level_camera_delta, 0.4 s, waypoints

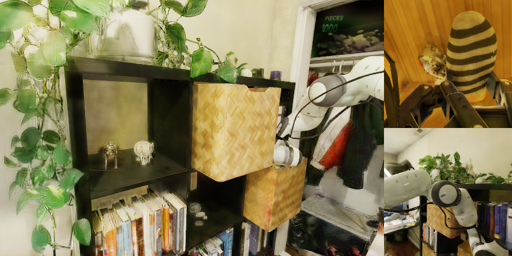R 470 577 932, -13 97 -22, 90 21 38, 44. Camera 646, 1 18 98, 100 -3 0

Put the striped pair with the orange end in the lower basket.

R497496498498502503460
